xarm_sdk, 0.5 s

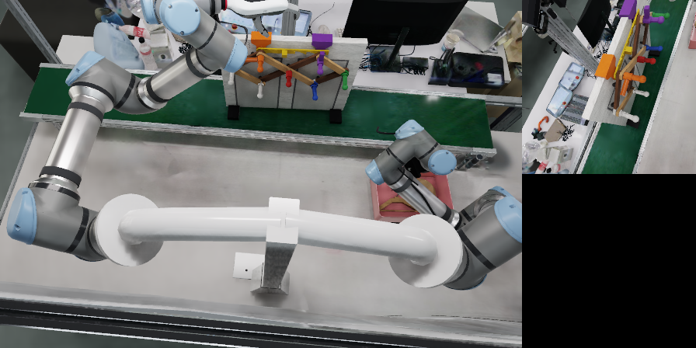R 486 -437 303, 42 75 -51, 40 -66 -64, 89, tips -30 78 209, -26 182 208, -24 122 123, -46 121 109, -64 115 91. L 608 29 825, -3 -41 -91, 43 -83 36, 80, tips 37 83 204, 31 177 204, 26 121 119, 47 120 105, 66 113 87. Camera -203 24 1623, 40 3 -92, 8 -100 0
right.set_servo_cartesian([486.2, -436.9, 302.6, -128.4, -35.0, -4.7])
right.set_gripper_position(789)
right.move_thumb(-30.0, 78.0, 209.1)
right.move_index(-26.2, 182.5, 208.4)
right.move_middle(-24.4, 121.6, 123.2)
right.move_ring(-45.5, 121.0, 108.8)
right.move_little(-63.9, 115.1, 90.5)
left.set_servo_cartesian([608.4, 29.4, 824.8, 158.5, 12.0, 23.0])
left.set_gripper_position(699)
left.move_thumb(36.6, 83.5, 203.6)
left.move_index(31.1, 177.4, 203.8)
left.move_middle(26.2, 121.0, 119.5)
left.move_ring(47.4, 119.9, 105.2)
left.move_little(65.7, 113.3, 87.3)

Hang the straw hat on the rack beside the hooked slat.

right.set_servo_cartesian([480.6, -574.4, 220.7, -163.3, -13.3, 25.9])
right.set_gripper_position(850)
right.move_thumb(-30.0, 78.3, 209.1)
right.move_index(-26.3, 182.2, 208.4)
right.move_middle(-24.3, 121.6, 123.1)
right.move_little(-64.0, 115.0, 90.7)
left.set_servo_cartesian([608.5, 29.4, 824.8, 158.5, 12.0, 23.0])
left.set_gripper_position(766)
left.move_thumb(36.6, 83.7, 203.6)
left.move_index(31.2, 177.1, 203.8)
